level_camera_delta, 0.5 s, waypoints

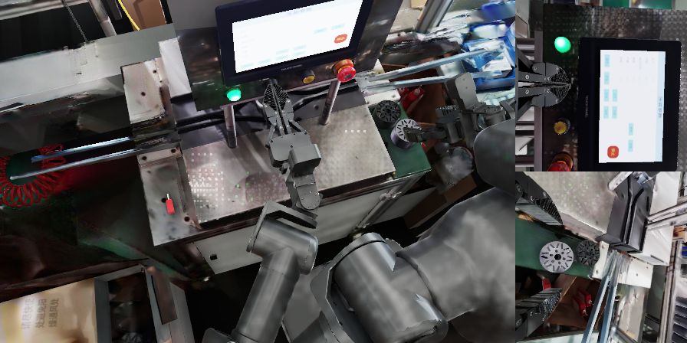R 437 963 538, -32 79 52, 86 1 51, 105. L 30 706 465, -26 -14 96, 97 0 26, 0. Camera 1423, 0 93 38, 100 0 0

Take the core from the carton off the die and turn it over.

R500500500500501500500 L513532468500501500549
